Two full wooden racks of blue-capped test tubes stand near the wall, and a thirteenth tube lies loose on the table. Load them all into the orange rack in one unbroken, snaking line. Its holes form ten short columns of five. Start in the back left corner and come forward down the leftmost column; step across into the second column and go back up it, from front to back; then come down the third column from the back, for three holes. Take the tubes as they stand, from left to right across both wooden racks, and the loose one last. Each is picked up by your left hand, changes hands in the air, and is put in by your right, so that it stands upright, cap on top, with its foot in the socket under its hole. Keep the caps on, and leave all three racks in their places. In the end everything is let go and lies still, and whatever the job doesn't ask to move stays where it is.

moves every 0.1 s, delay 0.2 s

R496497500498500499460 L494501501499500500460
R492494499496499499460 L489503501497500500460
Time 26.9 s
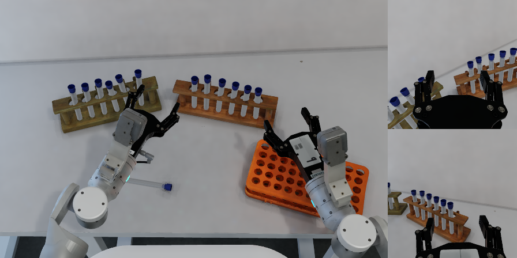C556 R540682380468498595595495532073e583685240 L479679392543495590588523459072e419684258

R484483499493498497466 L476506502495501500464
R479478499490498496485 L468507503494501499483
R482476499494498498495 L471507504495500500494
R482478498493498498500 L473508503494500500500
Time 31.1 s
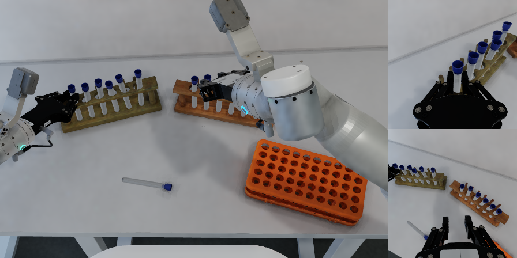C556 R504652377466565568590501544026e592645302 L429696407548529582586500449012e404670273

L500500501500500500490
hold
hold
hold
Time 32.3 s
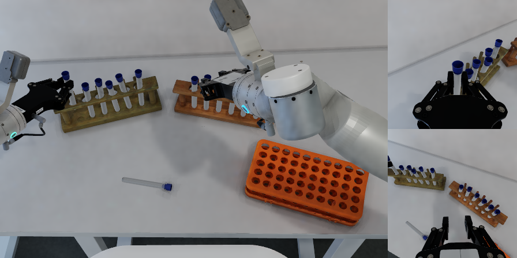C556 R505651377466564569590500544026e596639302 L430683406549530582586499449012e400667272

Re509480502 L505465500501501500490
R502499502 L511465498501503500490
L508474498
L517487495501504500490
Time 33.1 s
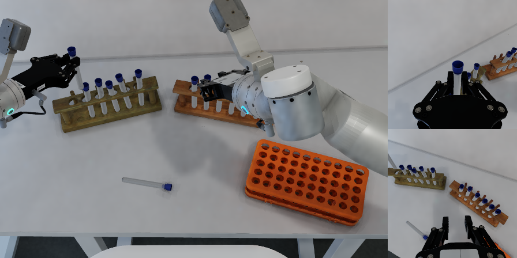C556 R504652377466564568590500545026e598635303 L440665404555529578582499442012e399664275

L537501489500508499490
L525501492500506499490
L526500492501506499490
L531499491501507499490
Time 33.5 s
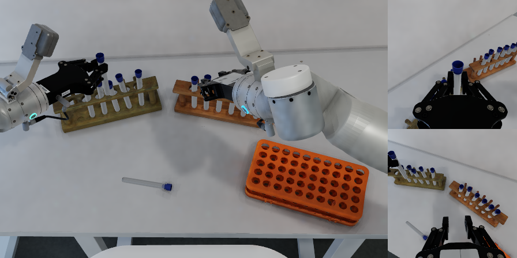C556 R505652377466564569590500544026e599632303 L454665400564527572575499434012e401666275

Re503489501 L537500489501508499490
Re503489501 L525499493501505500490
L526499492501506499490
L531498490501507499490
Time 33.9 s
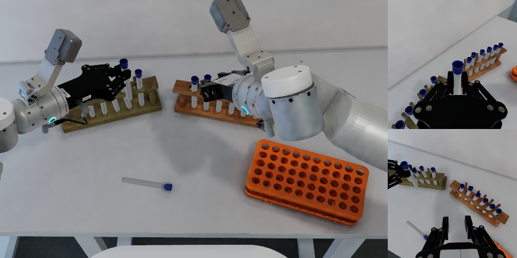C556 R504652377466564568590500544026e599630303 L466665396570526566569499427012e403667276

L536499489501508499490
L526498492501506499490
L526499493501506499490
L531499491501507499490
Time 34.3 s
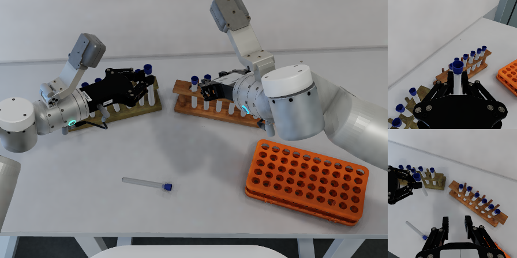C556 R505652377466564569590500544026e600629303 L478665392577524559562499421012e406668278

Re502491500 L536499489500508499490
Re502491500 L525499493500505500490
L521499494501504500490
L521499494501504499490
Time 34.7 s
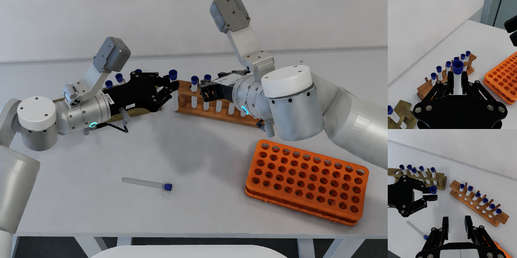C556 R504652377466564568590500544026e600628303 L490665388582523552554499416012e409669281

L521499494501505499490
L516499495501504500490
L512499497500503500490
L510499497
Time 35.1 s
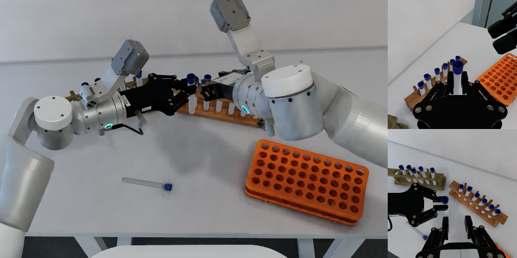C556 R505652377466564569590500544026e600627303 L498665386585522547549499413012e412670282

L506500498
Re501493500 L505500498500501499490
Re501492500 L506500498500502499490
L507501498
